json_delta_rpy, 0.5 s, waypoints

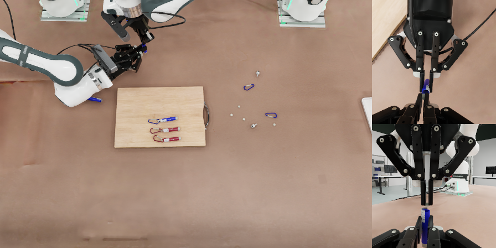R 256 -146 88, -64 77 0, 77 64 0, 13. L 249 -135 130, -3 4 -100, -77 -64 0, 7. Camera 872 23 1030, -32 0 -95, -1 100 0

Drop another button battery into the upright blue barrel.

{"right": {"position": {"x": 0.2, "y": 0.0, "z": 0.0}, "grip": 0.00}, "left": {"position": {"x": -1.2, "y": 2.1, "z": -8.7}, "rotation": {"roll": 0.0, "pitch": 0.1, "yaw": 0.0}, "grip": 0.00}}
